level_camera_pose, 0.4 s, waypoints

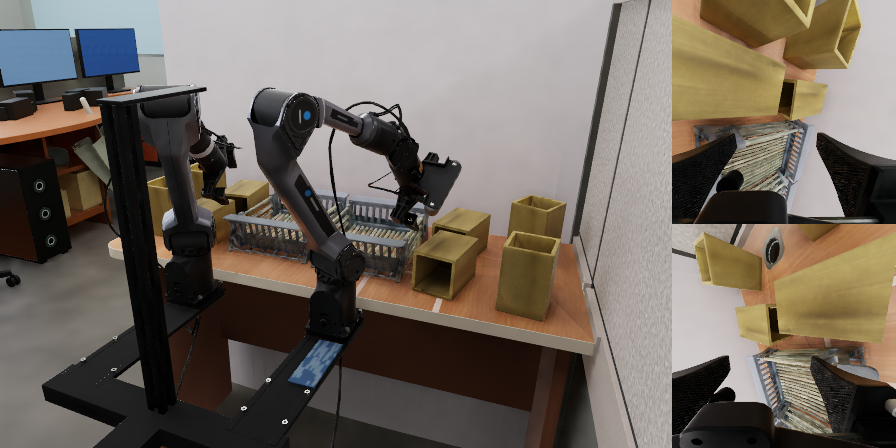R 191 360 1038, 38 75 54, -50 66 -56, 100. L -267 364 1218, 21 75 62, 9 -65 76, 100. Camera 515, 0 36 93, 100 0 0
R548590509538575554450566444100 L433591555521575562509435576100

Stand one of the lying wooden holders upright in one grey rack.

R554591504531578554417550476100 L426592554530574560461452578100
